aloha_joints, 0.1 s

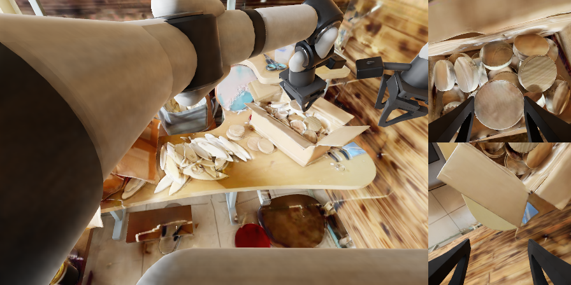R joints -57 90 -44 -128 15 44 -70, 443 -320 195, 13 7 -99, 94 -33 10, 58. L joints -77 -13 -60 -55 45 66 -24, 556 -181 143, 21 -29 -93, -91 -40 -8, 49. Torso joints 480. Base. Camera 65 61 483, 70 -1 -71, 0 -100 1
[-1.338, -0.223, -1.052, -0.968, 0.786, 1.150, -0.414, 0.54, -1.003, 1.575, -0.775, -2.227, 0.254, 0.773, -1.218, 0.64, 0.480, 0.000, 0.000, 0.000]

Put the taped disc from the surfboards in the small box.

[-1.334, -0.239, -1.041, -0.942, 0.779, 1.149, -0.414, 0.05, -1.003, 1.575, -0.775, -2.227, 0.254, 0.773, -1.218, 0.65, 0.480, 0.000, 0.000, 0.000]
